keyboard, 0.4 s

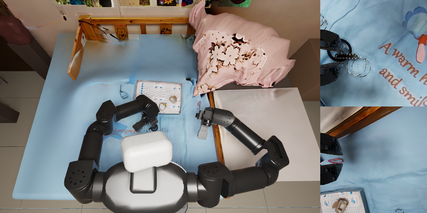R 272 1120 423, 4 94 34, -96 -6 26, 16. L -51 1273 407, 0 100 0, -65 0 76, 21. Camera 1320, 1 91 40, 100 -1 0

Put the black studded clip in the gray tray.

L> f5 x1
